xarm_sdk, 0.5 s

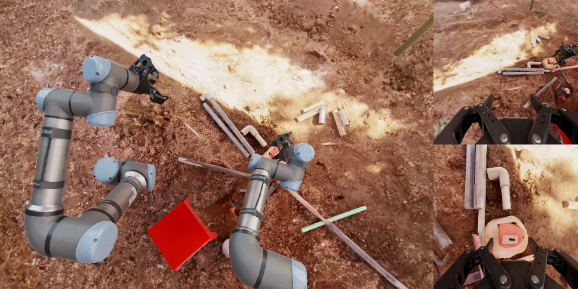R 717 1 85, 6 23 -97, 100 -5 5, 83. L 375 446 457, 49 0 -87, 1 -100 1, 88. Camera 260 -91 1320, 18 25 -95, 81 -58 0
right.set_servo_cartesian([717.2, 1.1, 85.2, 176.8, -13.6, 88.1])
right.set_gripper_position(804)
left.set_servo_cartesian([375.1, 445.8, 456.9, 179.6, -29.4, 1.1])
left.set_gripper_position(850)

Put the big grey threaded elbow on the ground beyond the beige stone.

right.set_servo_cartesian([626.3, -45.8, 132.1, 177.0, -13.5, 85.5])
